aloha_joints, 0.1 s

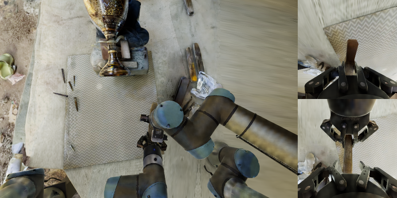R joints 126 -91 117 -115 -90 56, 281 -110 156, 0 0 -100, 34 94 0, 78. L joints -7 -76 116 -140 -57 -73, 216 -87 119, 53 -19 -83, 34 94 0, 35. Camera 267 -7 820, 18 -15 -97, -22 -97 11
[-0.114, -1.331, 2.033, -2.442, -1.000, -1.271, 0.41, 2.191, -1.596, 2.039, -2.016, -1.579, 0.984, 0.89]

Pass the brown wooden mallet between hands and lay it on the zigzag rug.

[-0.114, -1.331, 2.033, -2.442, -1.000, -1.271, 0.00, 2.190, -1.601, 2.033, -2.009, -1.579, 0.983, 0.89]
